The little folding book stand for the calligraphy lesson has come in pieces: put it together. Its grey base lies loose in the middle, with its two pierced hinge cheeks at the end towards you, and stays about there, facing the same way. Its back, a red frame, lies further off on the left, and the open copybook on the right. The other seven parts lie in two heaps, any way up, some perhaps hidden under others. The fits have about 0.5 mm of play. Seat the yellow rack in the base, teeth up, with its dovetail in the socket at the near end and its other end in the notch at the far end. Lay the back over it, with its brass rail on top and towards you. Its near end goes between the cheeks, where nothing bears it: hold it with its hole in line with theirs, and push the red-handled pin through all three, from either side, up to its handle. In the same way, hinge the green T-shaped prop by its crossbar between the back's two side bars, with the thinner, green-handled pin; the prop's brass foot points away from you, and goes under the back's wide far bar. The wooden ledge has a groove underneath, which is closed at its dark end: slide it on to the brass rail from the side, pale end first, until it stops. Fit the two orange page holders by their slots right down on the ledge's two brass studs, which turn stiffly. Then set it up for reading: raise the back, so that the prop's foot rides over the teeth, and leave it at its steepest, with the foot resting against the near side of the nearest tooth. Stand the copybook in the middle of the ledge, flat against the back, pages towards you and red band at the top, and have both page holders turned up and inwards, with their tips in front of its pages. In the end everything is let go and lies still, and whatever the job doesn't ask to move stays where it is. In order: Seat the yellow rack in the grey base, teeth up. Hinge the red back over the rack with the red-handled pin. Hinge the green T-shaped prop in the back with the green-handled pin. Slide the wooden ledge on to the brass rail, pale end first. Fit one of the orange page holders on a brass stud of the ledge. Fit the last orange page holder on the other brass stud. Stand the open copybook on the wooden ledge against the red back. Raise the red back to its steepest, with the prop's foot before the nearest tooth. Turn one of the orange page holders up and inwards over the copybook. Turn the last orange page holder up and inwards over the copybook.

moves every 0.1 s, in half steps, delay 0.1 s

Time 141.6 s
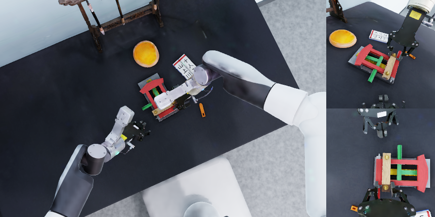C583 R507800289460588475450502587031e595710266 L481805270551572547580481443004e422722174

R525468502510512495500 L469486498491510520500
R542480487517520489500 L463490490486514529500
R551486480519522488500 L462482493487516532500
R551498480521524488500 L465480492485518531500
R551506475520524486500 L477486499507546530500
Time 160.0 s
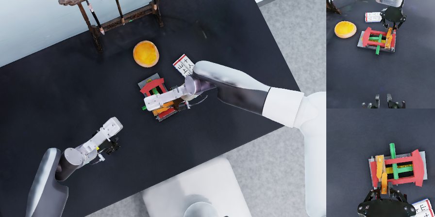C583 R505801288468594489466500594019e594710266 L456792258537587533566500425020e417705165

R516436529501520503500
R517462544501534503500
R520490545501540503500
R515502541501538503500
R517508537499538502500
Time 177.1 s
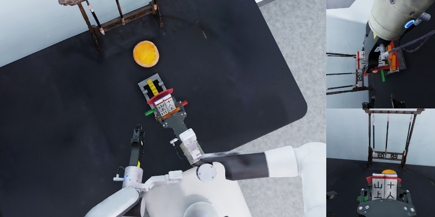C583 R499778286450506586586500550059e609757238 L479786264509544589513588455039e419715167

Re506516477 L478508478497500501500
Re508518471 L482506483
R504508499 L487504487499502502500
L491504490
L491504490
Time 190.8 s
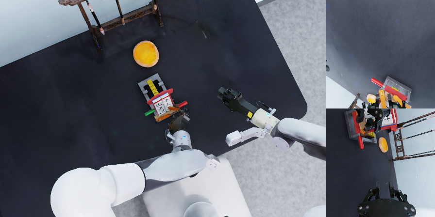C583 R547789297426535558498413550024e654719232 L512795278497579561436545437021e458691221

R450508468 L454480467499490489500e428506463
R431508455 L441486463498488487500
R432508458 L442490465500488487500
R432508458 L433494466501486485500
R431508455 L429496467501486485500
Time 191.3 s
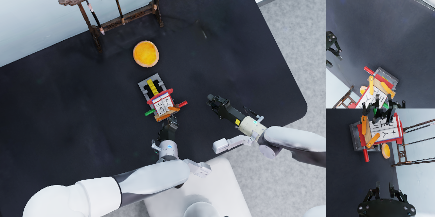C583 R536791290427535559498413549024e650725235 L501791270499579561446551433021e443691212

R455504470 L455500478499490491500
R457502471497498501500 L457498479499490491500e452514450
R450506468 L446496473500490487500e440518429
R431508455 L428500465499484485500
R455504470 L457500479499490491500
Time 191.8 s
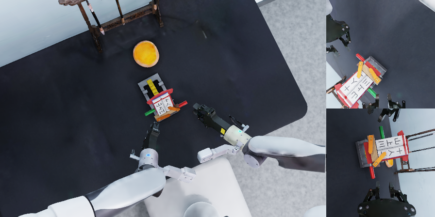C583 R524793282427535558498413550024e643733237 L487790264502579561458556429021e429693197

R457504472 L457500479501490492500
R449506470 L446496473502490488500e458514414
R436506459 L433498468501486485500e455518396
R457504472 L455500478499488489500
R465504478 L465498484501492492500
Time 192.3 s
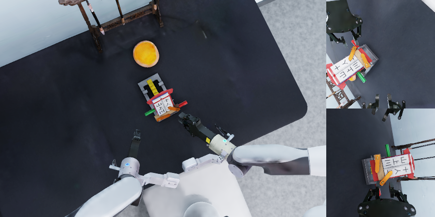C583 R512794275426535558498414550024e635741239 L474790258504579562471560426021e420695178

R469504481 L470498483501494492500
R467504478 L465498484500492494500e487516440
R474502483 L472496488499494496500e490518448
R479502487499500497500 L479500487499494496500
R480502489 L484498490499496496500
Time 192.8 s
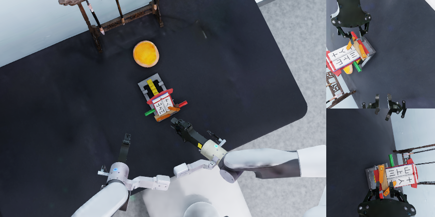C583 R506796271427536558498414551024e630746239 L467790255505578562478561424021e417698166

R482500492e488516492 L488498492
R484498492e490514492 L485498495501498496500
R486502491 L483498494501496496500
R484502490 L483498494
R489502494 L491498497
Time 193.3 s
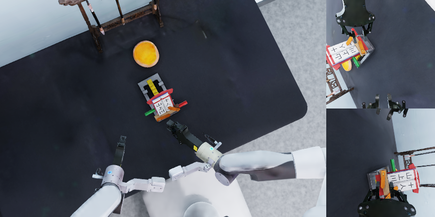C583 R502796268427536557497414551024e627749238 L464790253506578562482562424021e416698161

R494498498 L496498501e499508489
Le499508491
hold
hold
hold
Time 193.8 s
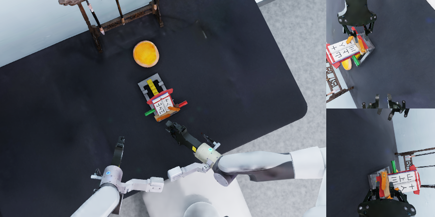C583 R502796268427537557497414551024e626749238 L463790252506578563482562424021e416699159

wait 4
R487506508501500503500
R477510517
R476510519499502502500
R481508517
R485508512499500502500
R488506511
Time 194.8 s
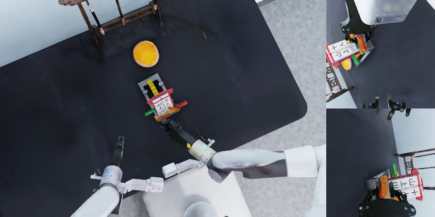C583 R497798271426535558498414551024e622751239 L463790252506578562482562424021e416699159

R490506509
R489506509
R488506511
R490504509
R496504507
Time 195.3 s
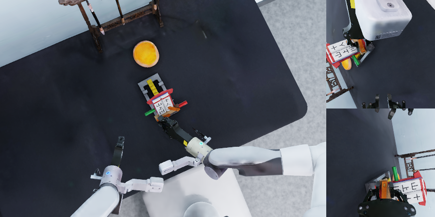C583 R494799273426535558499414551024e619752239 L463790252506578562482562424021e416699159

R499504502
hold
hold
hold
R500500500497502501482
R500500500497502501482
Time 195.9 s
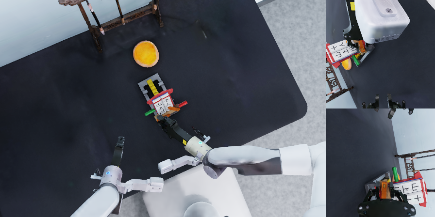C583 R494799274426535558499414551021e618752239 L463790252506578562482562424021e416699159

R500500500500500500489
R500502500500500500495
R500500500500500500495
R500500500500500500495
hold
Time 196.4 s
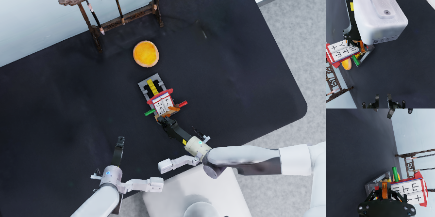C583 R494800274426535558499414551012e618752240 L463790252506578562482562424021e416699159

hold
R500500500506492487490
R500500500515484475490
R501498503519482470490
R501498503517482470490
R499498502517480470490
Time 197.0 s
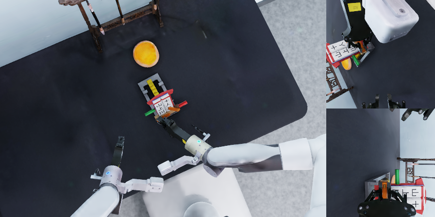C583 R494800273427542554480412542011e617747246 L463790252506578562482562424021e416699159

R499498502519480470490
R499498502519480470490
R499498502517482470490
R499498502517482470490
R499498502517482470490
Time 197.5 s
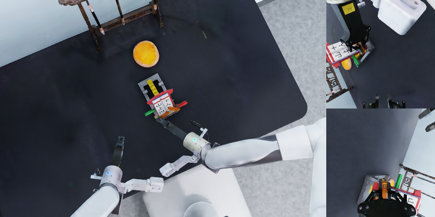C583 R494800274431554549451416523011e611736255 L463790252506578562482562424021e416699159

R497498501517480470490
R497498501519480470490
R497496501519482469490
R497498501517482468490
R497498501517480470490
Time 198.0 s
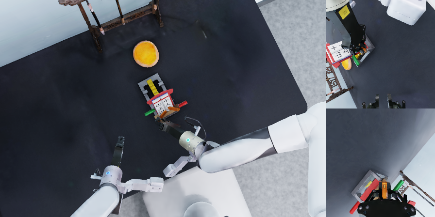C583 R494800274440564548428431501011e602723263 L463790252506578562482562424021e416699159

R497496501519480470490
R497498501519480470490
R497498501519480470490
R497496501510488482490
R497496501504496495490
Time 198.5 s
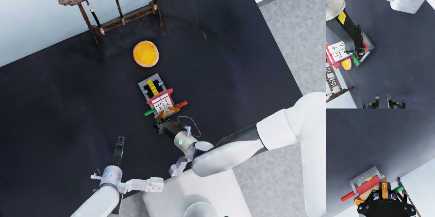C583 R494800274449571548414453480011e591713266 L463790252506578562482562424021e416699159

hold
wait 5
R497500501500500500514
R497500501500500500510
R498500499500500500508
hold
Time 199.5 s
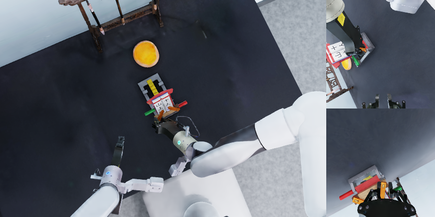C583 R493800274450571549414454479019e590711266 L463790252506578562482562424021e416699159

hold
hold
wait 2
R520476486
R538452469
R553454488494506506500
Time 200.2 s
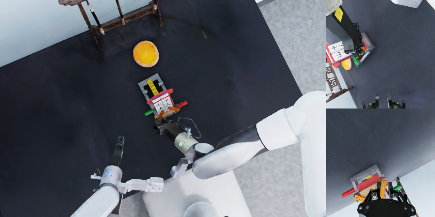C583 R496797271450572549414454479020e592710266 L463790252506578562482562424021e416699159

R562470517488512511500
R560482529487516508500
R557488530486516510500
R557490537485516512500
R564496541483516511500
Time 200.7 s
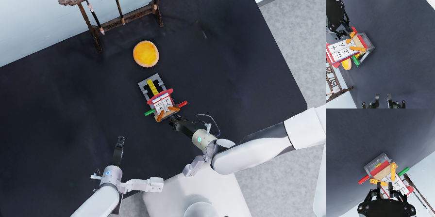C583 R509791275449573546416446492020e610707265 L463790252506578562482562424021e416699159

R564496541483516513500
R567498540483518513500
R561498538486516510500
R538498524492510506500
R530496519492510506500
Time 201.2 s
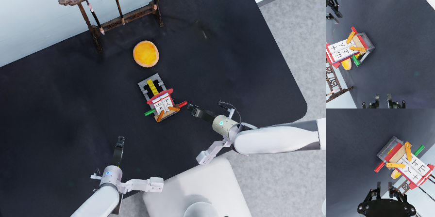C583 R523790284448573543422438510020e629706258 L463790252506578562482562424021e416699159

R528498516491508508500
R531498521492508506500
R526500517492508504500
R518496515496506505500
R516498510497504503500
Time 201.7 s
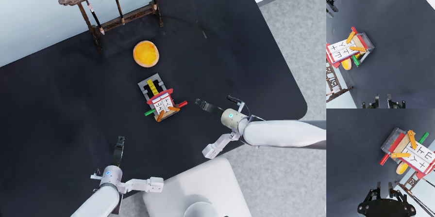C583 R529790288447574541425436518020e636706254 L463790252506578562482562424021e416699159

R516500508495504502500
R514498509495504502500
R515498512497504503500
R512498508497504503500
R509498505
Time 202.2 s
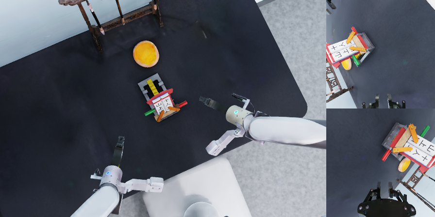C583 R532790290446574541427435522020e639706252 L463790252506578562482562424021e416699159

hold
hold
hold
hold
hold
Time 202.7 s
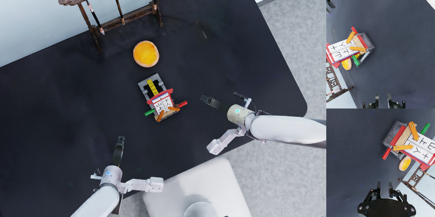C583 R534790291446574541428435524020e640706251 L463790252506578562482562424021e416699159

hold
hold
hold
hold
hold
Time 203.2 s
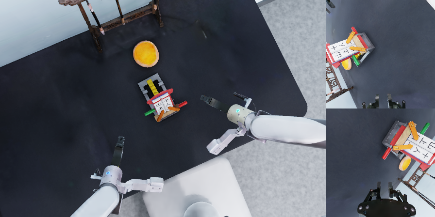C583 R534790291446574541428435524020e640706251 L463790252506578562482562424021e416699159

hold
hold
hold
hold
hold
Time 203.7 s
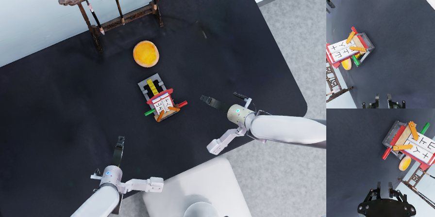C583 R534790291446574541428435524020e640706251 L463790252506578562482562424021e416699159

done
